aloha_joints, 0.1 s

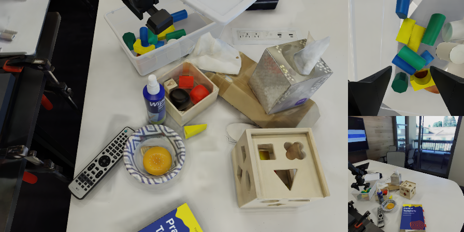R joints 40 143 96 -35 -3 4, 357 310 79, 7 13 -99, 58 -81 -7, 67. Camera 395 -276 614, 3 45 -89, 100 -7 0
[0.693, 2.496, 1.667, -0.604, -0.057, 0.077, 0.78]

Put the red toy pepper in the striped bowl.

[0.693, 2.488, 1.721, -0.675, -0.057, 0.077, 0.70]
